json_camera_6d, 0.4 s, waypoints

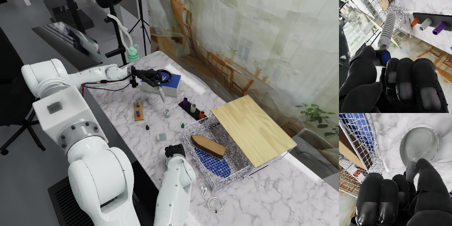R 16 227 911, -27 55 79, -13 79 -59, 16, tips 7 -128 191, 19 -146 185, 11 -119 114, 15 -111 103, 21 -115 96. L -66 -159 1000, 60 74 -30, 79 -49 37, 27, tips -28 136 201, -21 163 200, -11 118 119, -7 114 105, 2 117 92. Camera 964, 0 -60 -80
{"right": {"position": [0.016, 0.227, 0.911], "rotation": [0.955, 0.263, 0.138, -0.133, 0.793, -0.595], "gripper": 0.016, "thumb": [0.007, -0.128, 0.191], "index": [0.019, -0.146, 0.185], "middle": [0.011, -0.119, 0.114], "ring": [0.015, -0.111, 0.103], "little": [0.021, -0.115, 0.096]}, "left": {"position": [-0.066, -0.159, 1.000], "rotation": [-0.126, 0.460, 0.879, 0.793, -0.485, 0.367], "gripper": 0.027, "thumb": [-0.028, 0.136, 0.201], "index": [-0.021, 0.163, 0.200], "middle": [-0.011, 0.118, 0.119], "ring": [-0.007, 0.114, 0.105], "little": [0.002, 0.117, 0.092]}}

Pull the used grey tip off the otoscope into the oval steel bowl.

{"right": {"position": [0.016, 0.241, 0.932], "rotation": [0.958, 0.257, 0.129, -0.133, 0.793, -0.594], "gripper": 0.000, "thumb": [0.006, -0.128, 0.191], "index": [0.019, -0.146, 0.185], "middle": [0.011, -0.119, 0.114], "ring": [0.015, -0.111, 0.103], "little": [0.021, -0.115, 0.096]}, "left": {"position": [-0.065, -0.159, 1.000], "rotation": [-0.127, 0.459, 0.879, 0.794, -0.484, 0.368], "gripper": 0.000, "thumb": [-0.029, 0.136, 0.201], "index": [-0.021, 0.164, 0.200], "middle": [-0.011, 0.118, 0.119], "ring": [-0.007, 0.114, 0.105], "little": [0.002, 0.117, 0.092]}}
